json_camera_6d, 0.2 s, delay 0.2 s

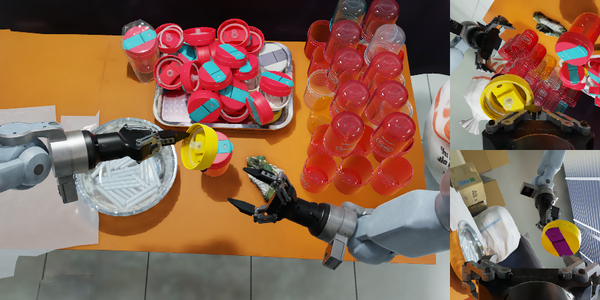R 19 69 924, -92 -38 -1, 27 -63 -73, 103. L -76 -28 885, 89 -16 43, -45 -45 77, 1. Camera 1086, 0 -37 -93
{"right": {"position": [0.019, 0.069, 0.924], "rotation": [-0.269, 0.676, -0.686, 0.271, -0.630, -0.728], "gripper": 0.103}, "left": {"position": [-0.076, -0.028, 0.885], "rotation": [-0.073, 0.880, 0.469, -0.452, -0.448, 0.771], "gripper": 0.001}}

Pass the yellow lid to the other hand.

{"right": {"position": [0.041, 0.072, 0.892], "rotation": [-0.180, 0.827, -0.532, 0.205, -0.497, -0.843], "gripper": 0.103}, "left": {"position": [-0.043, 0.015, 0.880], "rotation": [0.067, 0.874, 0.482, -0.292, -0.445, 0.847], "gripper": 0.000}}
